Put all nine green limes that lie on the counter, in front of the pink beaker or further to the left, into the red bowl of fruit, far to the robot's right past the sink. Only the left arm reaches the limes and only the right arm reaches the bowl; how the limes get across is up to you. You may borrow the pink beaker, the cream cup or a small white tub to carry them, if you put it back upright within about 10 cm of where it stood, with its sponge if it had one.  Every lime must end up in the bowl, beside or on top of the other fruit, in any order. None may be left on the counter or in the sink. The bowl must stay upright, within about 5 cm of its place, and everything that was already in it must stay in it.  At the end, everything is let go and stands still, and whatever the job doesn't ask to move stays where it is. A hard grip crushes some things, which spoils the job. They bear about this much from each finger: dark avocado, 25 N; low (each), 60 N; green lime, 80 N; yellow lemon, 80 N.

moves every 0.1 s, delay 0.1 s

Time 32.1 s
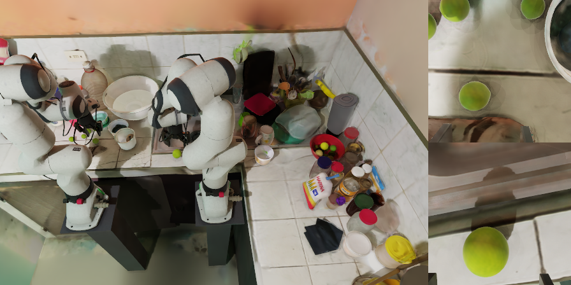C551 R446779464498599484599499485082e486625405 L328778486500600500600500508057e341625408

R495501498 L483511513499503501500
R497501499 L483511512499503501500
L485509512499503501500
L488508512499503501500
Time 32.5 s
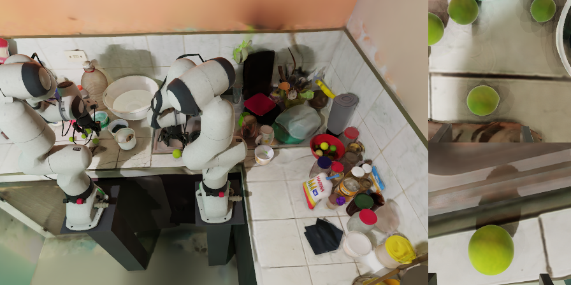C551 R444779464498599484599500483082e486625405 L326779487500600500600500508057e340625410

L490507511500503501500
L491506511500504501500
L492506510500503501500
L492506510499503501500
